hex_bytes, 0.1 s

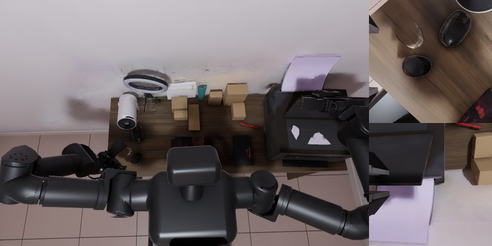R 547 925 433, 2 82 57, 3 -57 82, 22. L -327 1202 210, 18 97 18, 72 0 -69, 72. Camera 1332, 0 95 33, 100 0 0

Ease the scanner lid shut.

80979A7DB7A4802802CB680080080080080080052C
